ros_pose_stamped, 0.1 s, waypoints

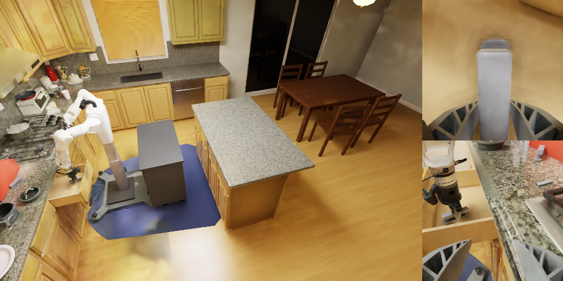R 376 34 60, 21 84 -50, 97 -24 0, 47. L 304 354 -183, 0 0 -100, -36 93 0, 27. Camera -608 2021 1444, -22 -74 -64, -96 28 0
right_pose: {position: {x: 0.3764, y: 0.0339, z: 0.0601}, orientation: {x: -0.684, y: -0.533, z: -0.393, w: 0.306}}
right_gripper: {position: 0.0474}
left_pose: {position: {x: 0.3039, y: 0.3537, z: -0.1825}, orientation: {x: 0.185, y: -0.983, z: 0.000, w: 0.001}}
left_gripper: {position: 0.0269}

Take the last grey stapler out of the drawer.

right_pose: {position: {x: 0.3762, y: 0.0339, z: 0.0599}, orientation: {x: -0.680, y: -0.537, z: -0.390, w: 0.312}}
right_gripper: {position: 0.0489}
left_pose: {position: {x: 0.3057, y: 0.3535, z: -0.1644}, orientation: {x: 0.182, y: -0.983, z: 0.001, w: -0.002}}
left_gripper: {position: 0.0006}
